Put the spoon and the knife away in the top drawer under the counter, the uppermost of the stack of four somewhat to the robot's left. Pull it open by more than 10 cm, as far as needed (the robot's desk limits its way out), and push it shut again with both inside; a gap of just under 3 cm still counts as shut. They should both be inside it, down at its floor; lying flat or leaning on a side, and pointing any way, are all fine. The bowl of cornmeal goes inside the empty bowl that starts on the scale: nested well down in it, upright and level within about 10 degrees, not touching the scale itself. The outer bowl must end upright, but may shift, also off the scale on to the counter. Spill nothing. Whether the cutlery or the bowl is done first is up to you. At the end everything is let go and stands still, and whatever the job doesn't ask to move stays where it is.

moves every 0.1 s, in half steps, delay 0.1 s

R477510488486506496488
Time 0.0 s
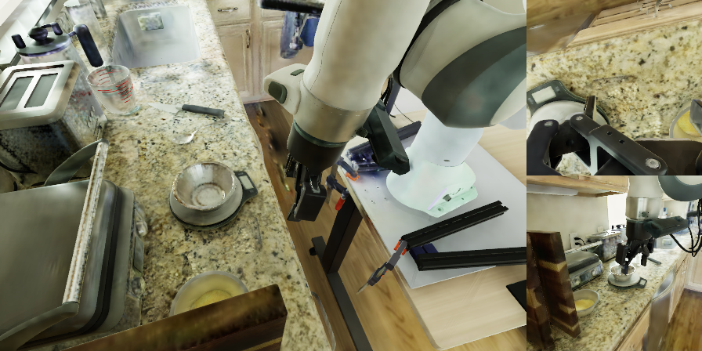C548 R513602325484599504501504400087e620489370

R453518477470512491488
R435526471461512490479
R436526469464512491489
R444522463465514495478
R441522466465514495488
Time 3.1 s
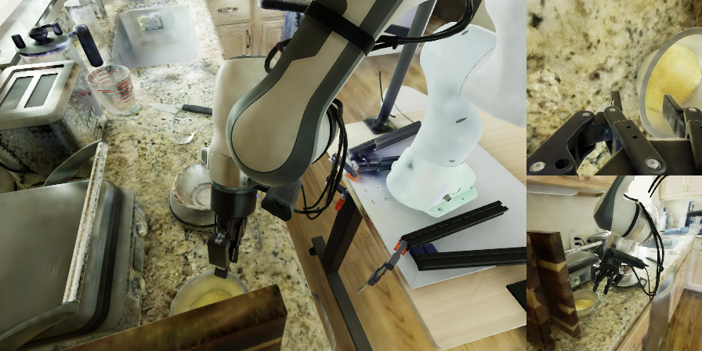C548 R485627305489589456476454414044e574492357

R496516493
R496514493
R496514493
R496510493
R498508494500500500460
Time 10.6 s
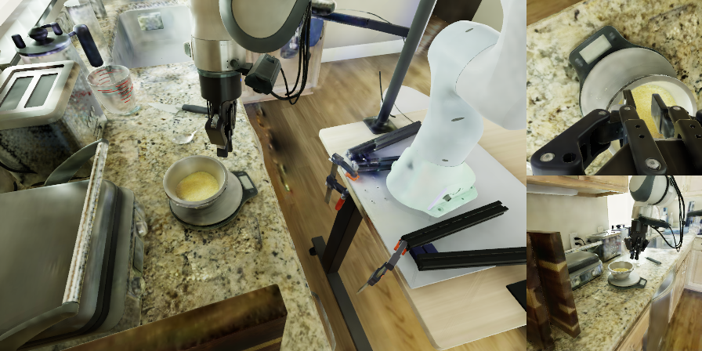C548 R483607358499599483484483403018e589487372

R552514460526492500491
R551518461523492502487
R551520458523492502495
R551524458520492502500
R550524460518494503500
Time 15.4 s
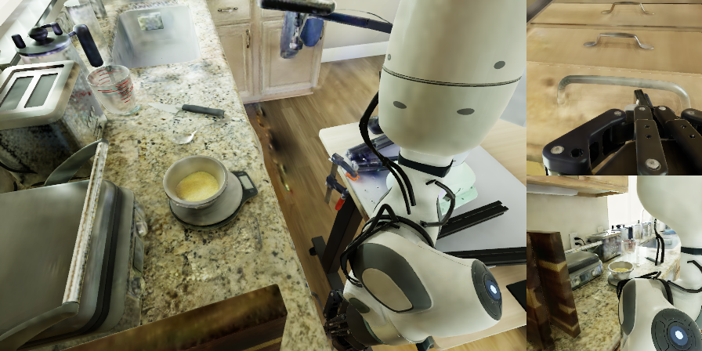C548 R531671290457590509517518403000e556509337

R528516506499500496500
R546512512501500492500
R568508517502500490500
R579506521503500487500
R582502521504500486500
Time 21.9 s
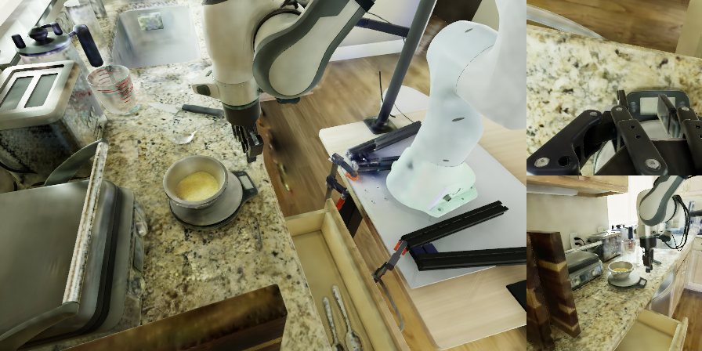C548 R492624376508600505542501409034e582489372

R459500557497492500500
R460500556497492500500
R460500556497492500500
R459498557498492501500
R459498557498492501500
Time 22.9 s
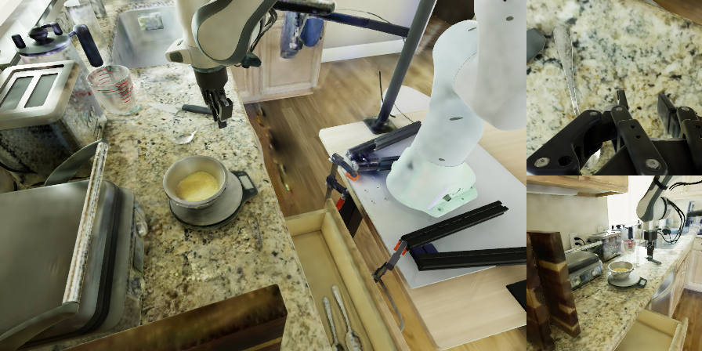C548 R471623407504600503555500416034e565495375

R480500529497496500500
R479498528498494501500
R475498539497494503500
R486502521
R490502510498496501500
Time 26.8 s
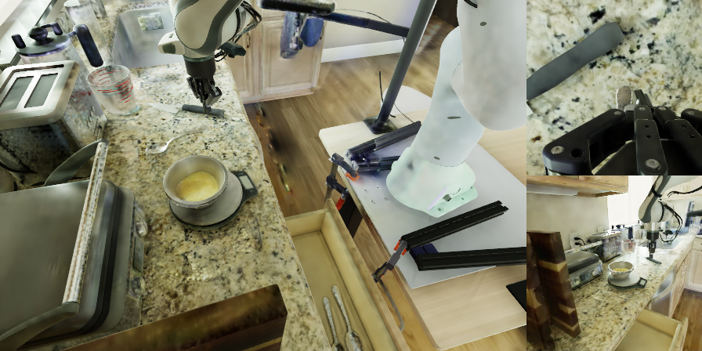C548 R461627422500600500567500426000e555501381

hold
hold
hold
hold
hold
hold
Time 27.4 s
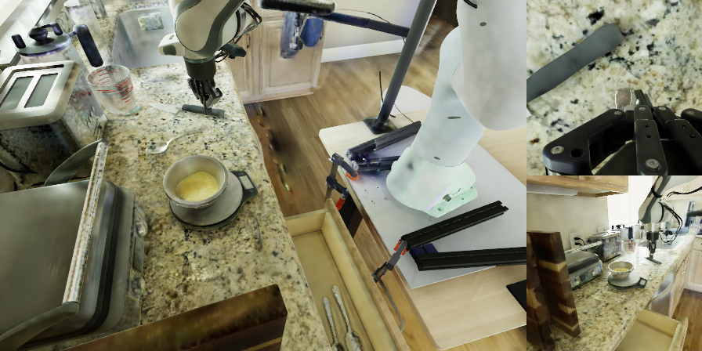C548 R462628422500600500567500426000e554502381

R477500488500500500514
R456500474500500500511
R463500476499500498508
R472500482499502498511
R474496487498502501510
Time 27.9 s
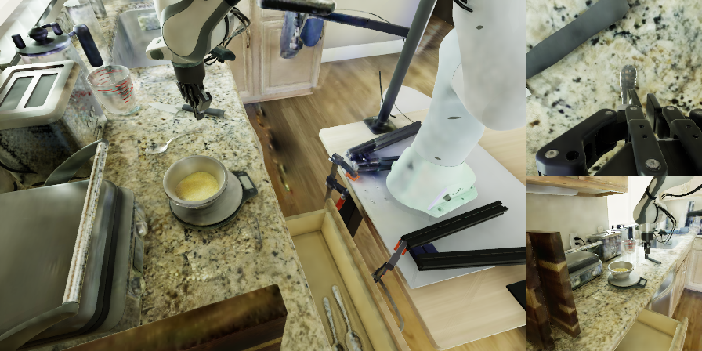C548 R455628418500600501567500426012e551504380

R464498478498500501512
R479502484
R485502491499500498511
R487498490499500498511
R481498487499500498508
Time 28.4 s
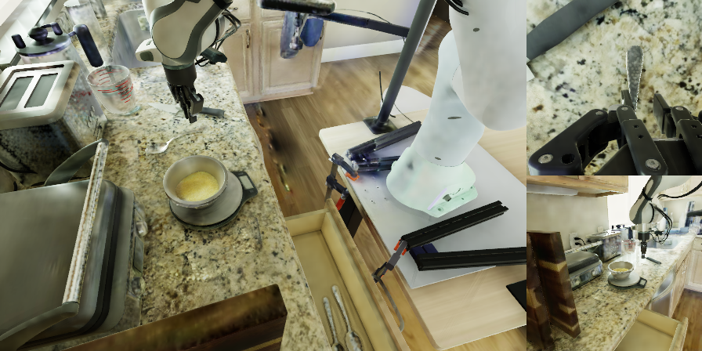C548 R450628415500600501567500426030e548506379

R484500490
R488500494
R488498492
R487500490
R491500492
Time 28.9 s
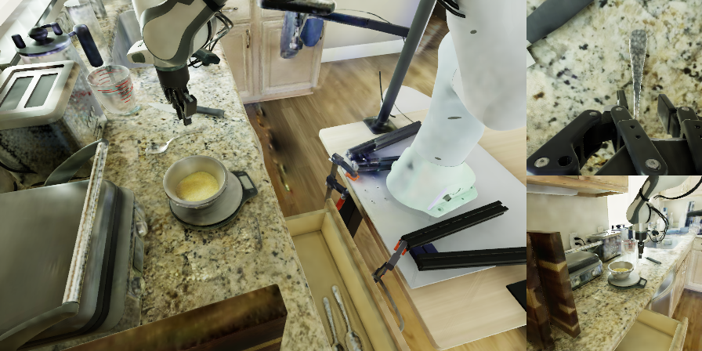C548 R446628413500600501567500426034e546508379

R495500497
hold
hold
hold
hold
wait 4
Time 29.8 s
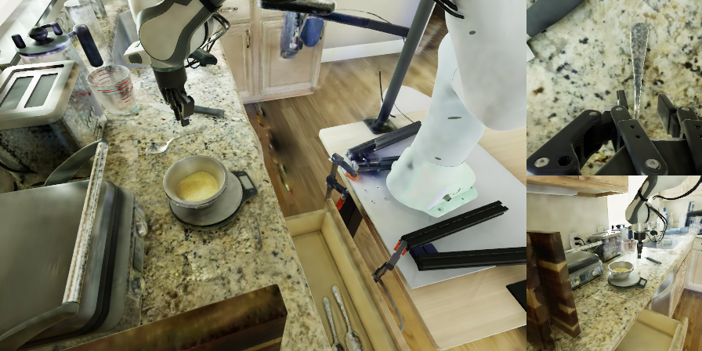C548 R445628412501600500567500426034e545509379

hold
R503524500
R504548502
R503558503
R500546500
R499520498498498501466
R499510498498498501466
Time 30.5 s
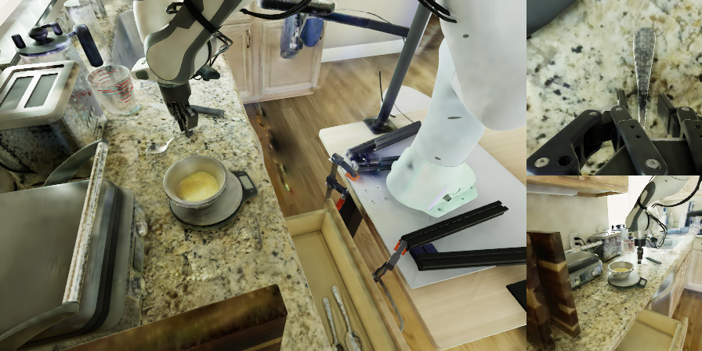C548 R446638413501600501567500426032e542512380

R500504500500500503469
R500502500500500503479
R500500497500500500487
R502500499500500500490
R502502499500500500490
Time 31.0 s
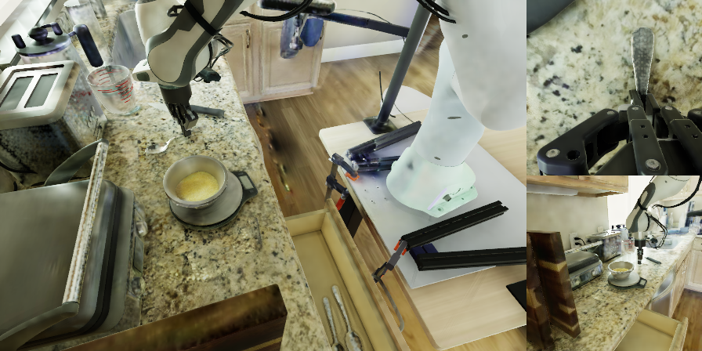C548 R446639413501600500567500426010e542512380

R500502500500500500490
R500478500
R500456500
R500438500
R504438502
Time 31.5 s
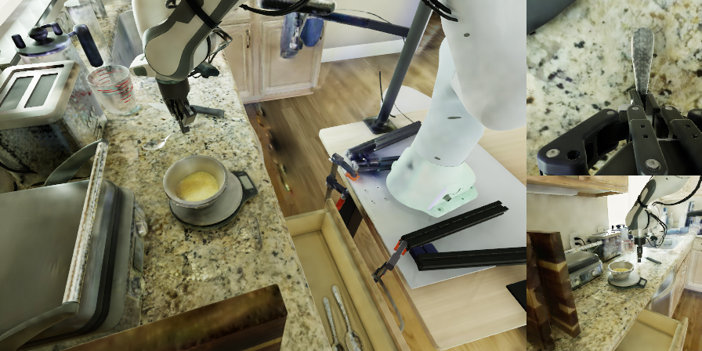C548 R445634412500600500567500426010e543511380

R504470502
R503492500
R503504500
hold
hold
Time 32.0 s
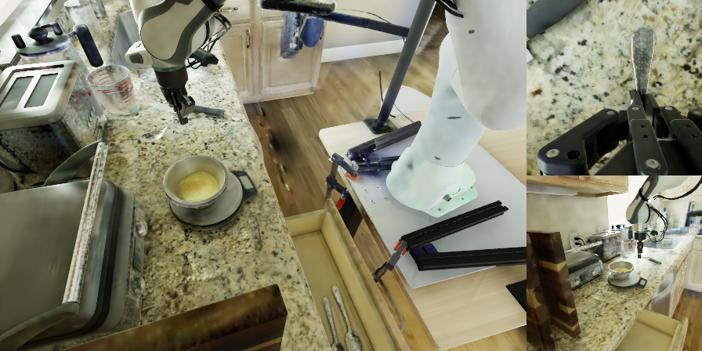C548 R445628412501600500567499426010e547508379

hold
R522482489500494503490
R545468479497488503490
R563458469495486504490
R560462472495486504490
R555470473495486504490
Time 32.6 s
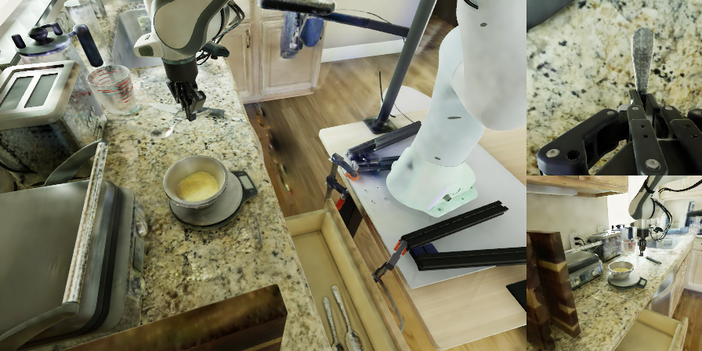C548 R454621408499600498573499432010e555501378

R557472472495488504490
R558470470495488504490
R560472469495486504490
R560478469495486504490
R560480469495486504490
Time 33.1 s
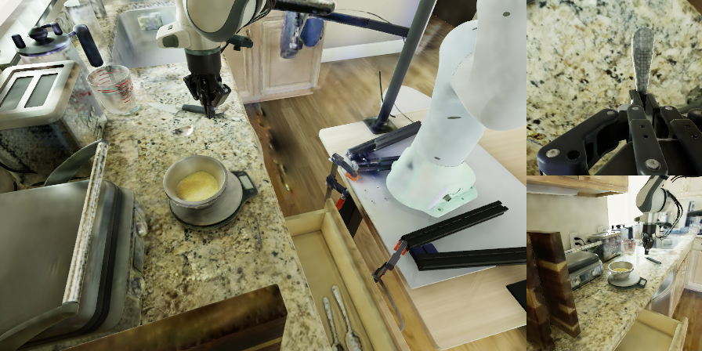C548 R469614401497600494581499441010e571492377

R562484465495486504490
R561486464495486504490
R559492462497486503490
R558496460497486503490
R557502459498486501490
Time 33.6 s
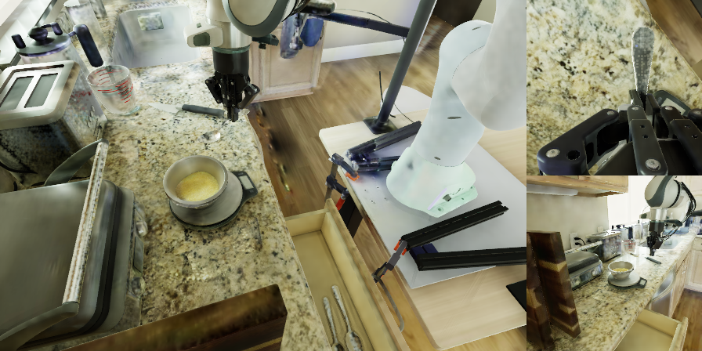C548 R484611392496600491588499452010e587488375

R557506459498486501490
R556512457500486500490
R554514456500486500490
R553518457500486500490
R551522458502486499490
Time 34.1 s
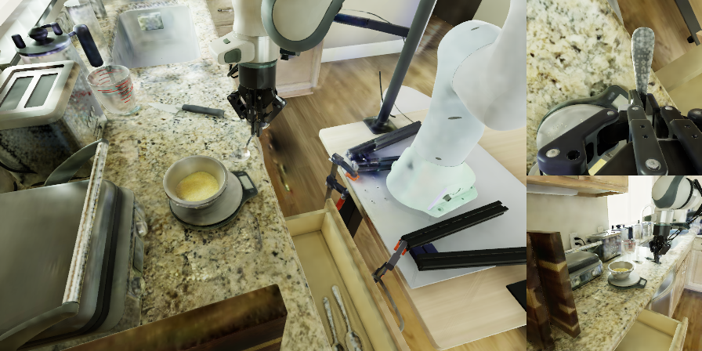C548 R498613381498599490593498464010e599486373

R550526460500488497490
R547528456500488497490
R546530458502488499490
R547532456503488497490
R546534458502488496490
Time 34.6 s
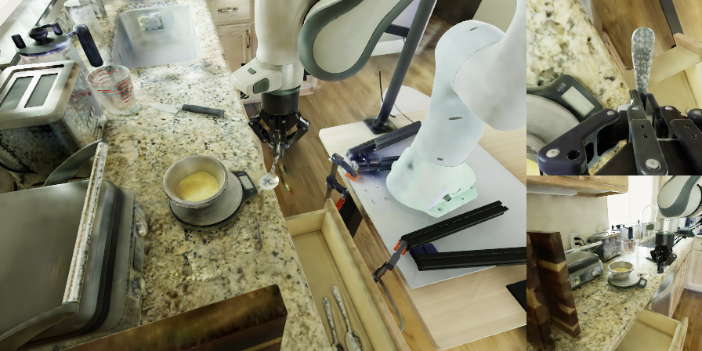C548 R511621370502600491597496476010e605486372

R541534459502490496490
R538536458503490497490
R540540457503490497490
R537544457503492497490
R536544458503494495490
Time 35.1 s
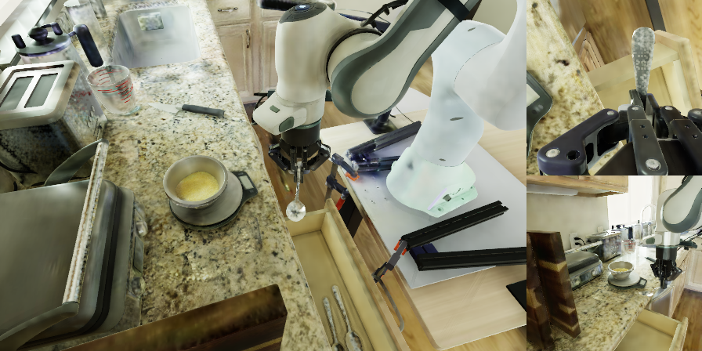C548 R522630359507600495599492486010e605486371

R531546456505494496490
R529546456503496497490
R526548456503498497490
R525550454503500497490
R518552452503504500490
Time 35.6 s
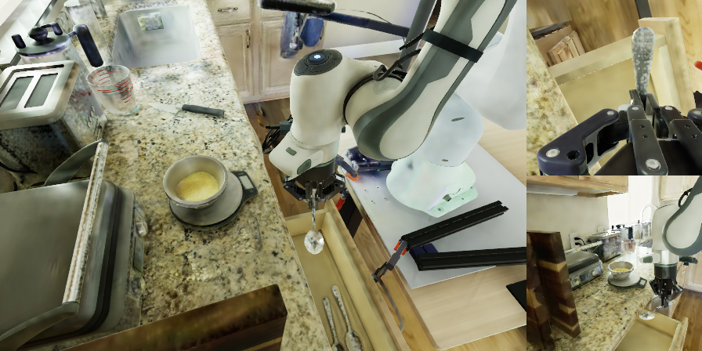C548 R531642349511599499599489490010e595487367

R516552453503506503490
R512554454502512509490
R509554454502518512490
R506552459500524518490
R501546466498528523490
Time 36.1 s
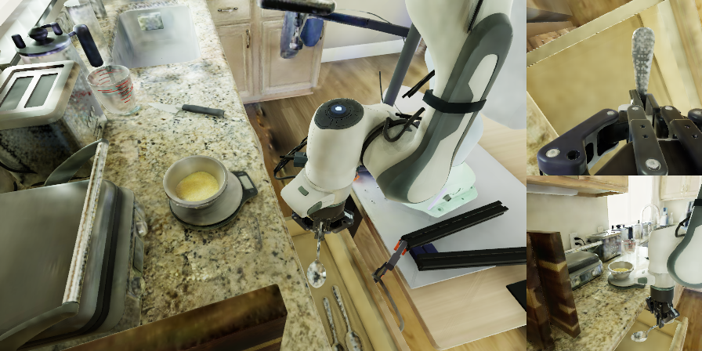C548 R534655337504600500598496478010e578491359

R495540478499530524490
R495540484499530521490
R487544493500534518490
R483548501501536514490
R488530502501520507490
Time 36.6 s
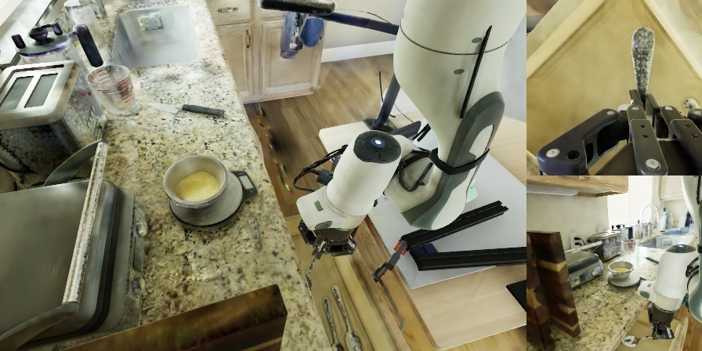C548 R533666332486599500586512451010e565501343

R490522500501512502490
R492520512500514497490
R490528516500514497490
R492522506502508499490
R495512507500504497490
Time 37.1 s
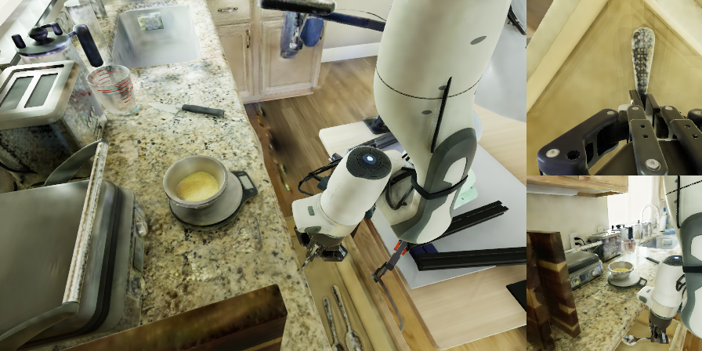C548 R531673334486599503579513440010e558508337

R498506510501502494490
R494508515502502493490
R493508513502500493490
R495510509502500493490
R496510511502502493490
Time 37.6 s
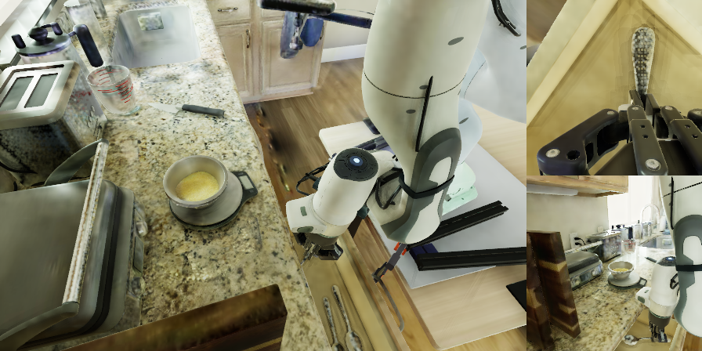C548 R530675336491599505578510439010e556509339

R498506510500500497514
R498502504499498498512
R501502502500500500512
hold
hold
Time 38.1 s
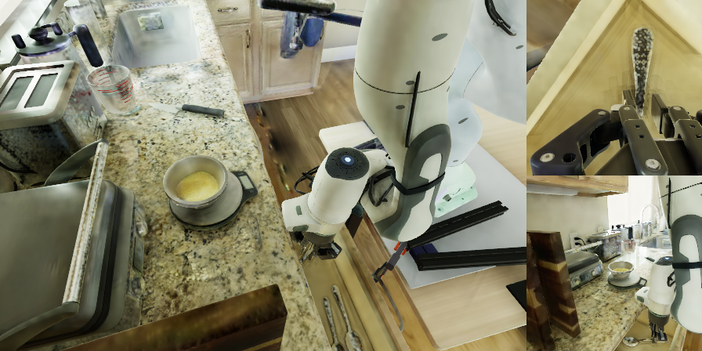C548 R529676337493600505578508438022e554509340

hold
R497502503
hold
hold
hold
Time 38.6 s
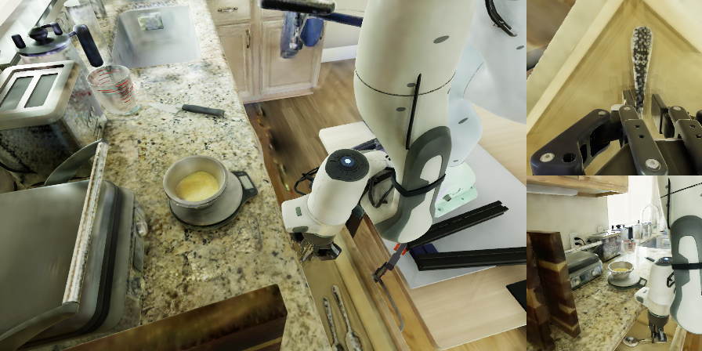C548 R529676337493600505578509438022e555508341

hold
R511478507494510492500
R517458512489520486500
R513424525490526482500
R507410533495530481500
R498416533497526484500
R483428542498522488500
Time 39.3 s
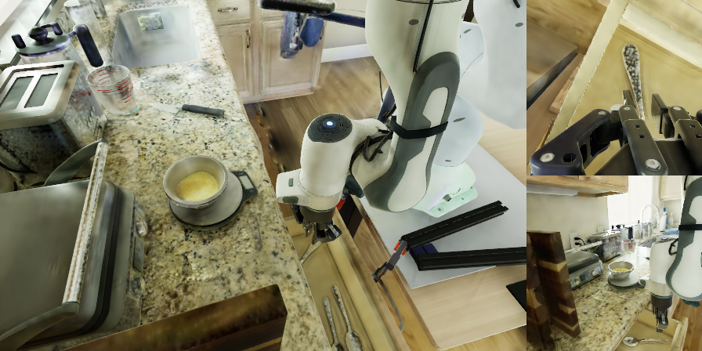C548 R531662343506600500563496423022e566496358

R476448550499518493500
R474454544501516494500
R471458547499514496500
R469460554499514496500
R465464555500512497500
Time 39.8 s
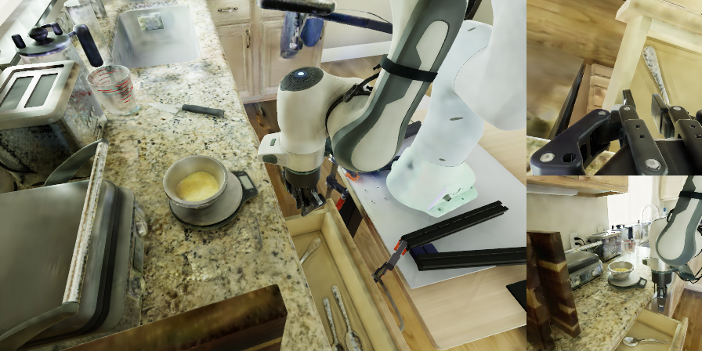C548 R525648355512599497549492413022e581489366

R466468553502512496500
R466470553502512499500
R466470556502512499500
R467472558502512499509
R464474558502512499509
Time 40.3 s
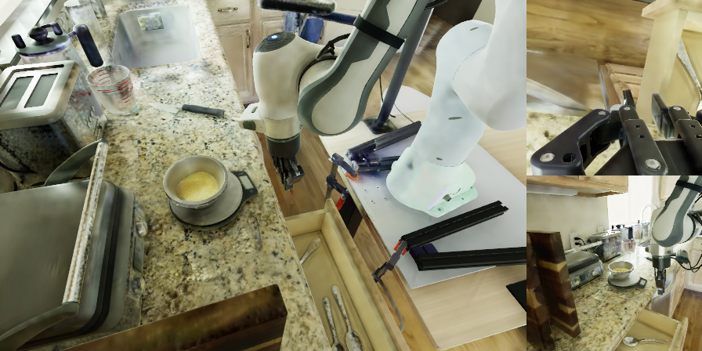C548 R515641368513599496538492408023e584488370

R461478557502510499517
R464482558502510499510
R463482559502512499517
R461482560503512500509
R461482557503510500507
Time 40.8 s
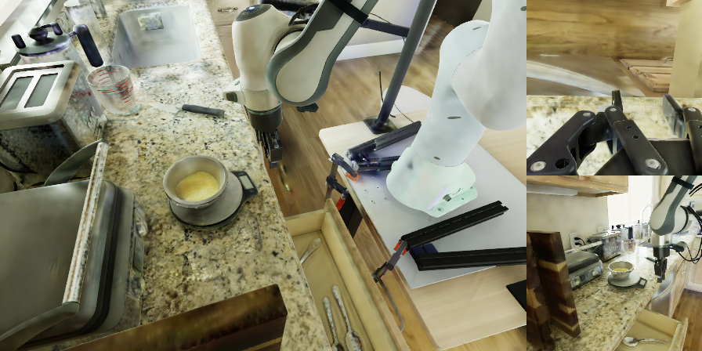C548 R505635383512599495528492404046e582489373

R461486557503510500500
R460486558501512502500
R458486560501512502500
R459486557502512499500
R459486554502512499500
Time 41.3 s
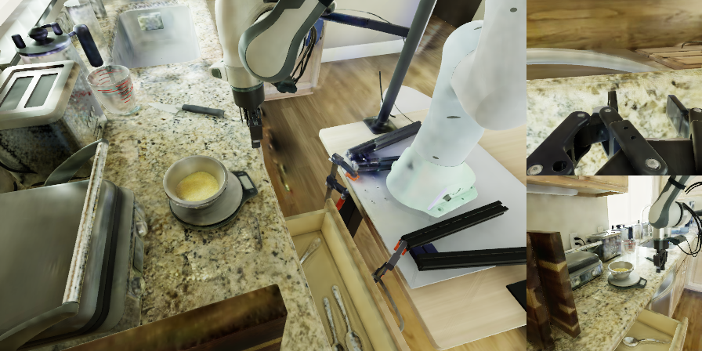C548 R495631397510599495518494402050e576490377

R456488554501512502500
R457488555503512503500
R457490555501514502500
R455488555503514500500
R455490555501514502500
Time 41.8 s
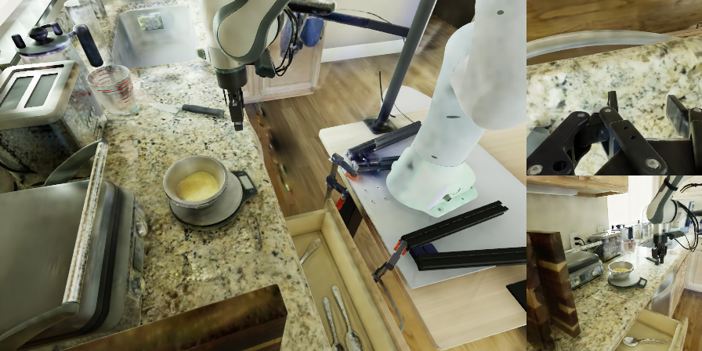C548 R484628411508600496506495400050e569493380

R455490552501514502500
R456490554503514503500
R453490554503514503500
R454490551503514503500
R453490554503514503500
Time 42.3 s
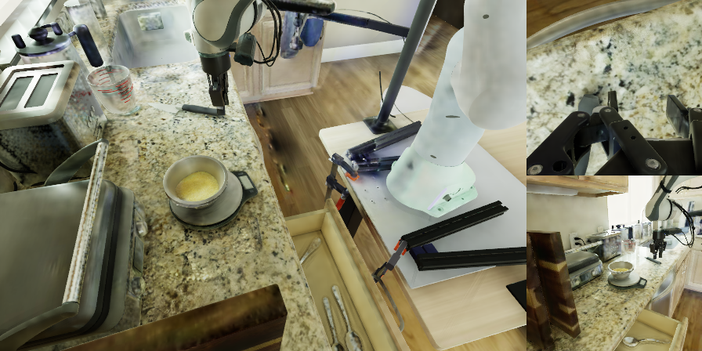C548 R472626425505600497494497400050e561498384

R473494533501508502500
R477496526501508502500
R473494527501510502500
R468492537503510503500
R484498521
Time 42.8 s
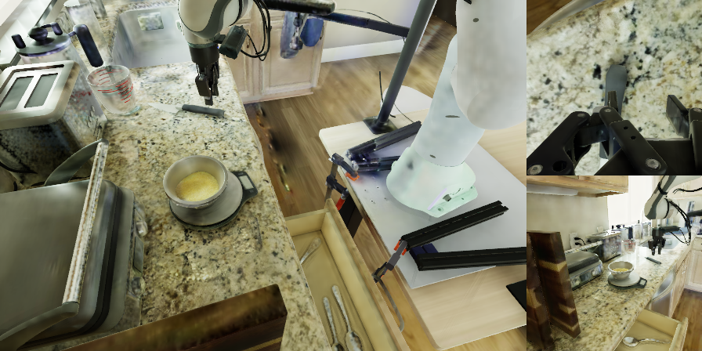C548 R463624433502600499485499401050e556502386

R489498514501504502500
R487496516501506502500
R484496521501506502500
R488498517
R490496513500504500500
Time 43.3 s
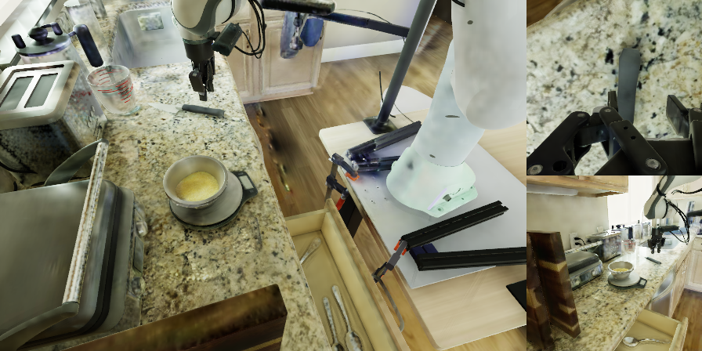C548 R459624438501600499481500402050e553504388

R492496512
R490498513501504502500
R490498513
R495498509
R499500506
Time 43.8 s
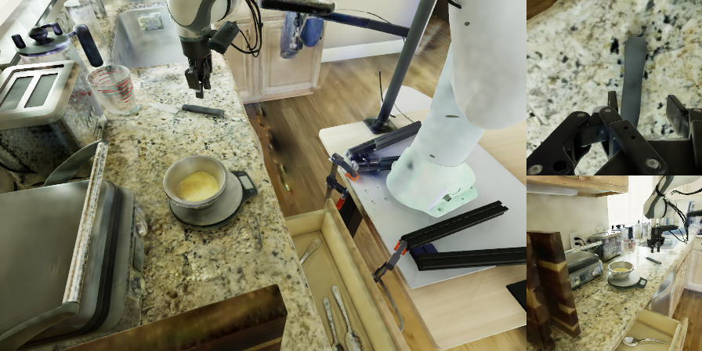C548 R457623440500600500479500402050e552505389

hold
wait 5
R500522500
R500544500
R499560498
R497558500
